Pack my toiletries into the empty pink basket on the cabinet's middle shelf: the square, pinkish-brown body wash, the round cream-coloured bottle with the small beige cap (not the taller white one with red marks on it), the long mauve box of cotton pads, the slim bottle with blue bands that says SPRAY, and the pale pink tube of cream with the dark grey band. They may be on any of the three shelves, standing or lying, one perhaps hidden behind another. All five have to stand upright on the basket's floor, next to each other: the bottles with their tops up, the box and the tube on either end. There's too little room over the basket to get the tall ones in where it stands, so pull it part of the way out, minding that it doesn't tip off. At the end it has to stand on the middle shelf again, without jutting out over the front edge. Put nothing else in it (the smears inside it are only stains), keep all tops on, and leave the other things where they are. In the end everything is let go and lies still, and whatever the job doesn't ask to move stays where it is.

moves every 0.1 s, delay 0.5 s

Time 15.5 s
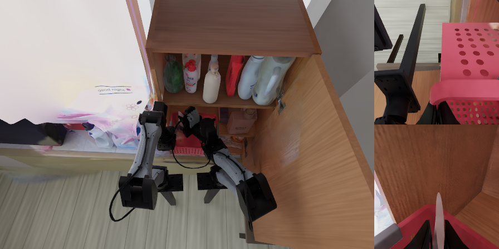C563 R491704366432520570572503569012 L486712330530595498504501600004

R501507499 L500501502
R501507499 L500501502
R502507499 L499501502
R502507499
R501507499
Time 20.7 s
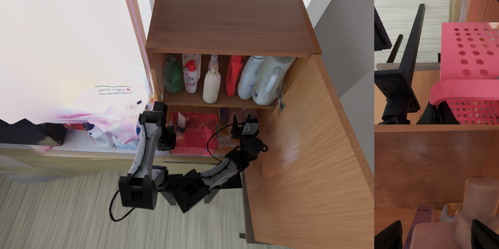C563 R563697362497501600600500503062 L486712331530595498504501600004

R506492499501499495500
R506490499501499495500
R507491499501499496500
R508489499501499495500
R505489500501498495500
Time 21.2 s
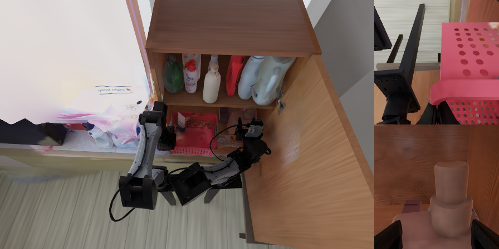C563 R568700361503504600600504497062 L486712331530595498504501600004

R501488501502497495500
R499488501502497495500
R499488501502497495500
R499488501502497495500
R499488501502497495500
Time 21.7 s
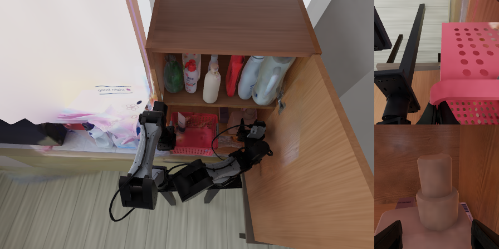C563 R572701360507505600600505493062 L486712331530595498504501600004

R499490501502497495500
R499493500501497496500
R499497500
hold
hold
hold
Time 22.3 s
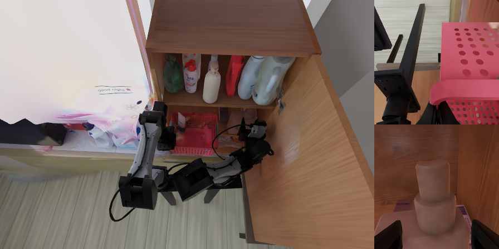C563 R572699360506504600600502494062 L486712331530595498504501600004

hold
hold
R501502509
R501503517
R502502522501500500500
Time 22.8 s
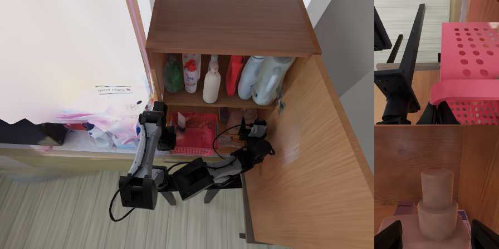C563 R571698360504503600600499496062 L486712331530595498504501600004

R505499522502502499500
R508495518503505498500
R509492517504505497500
R508491514504505497500
R507492513504505499500
R506492509503505499500
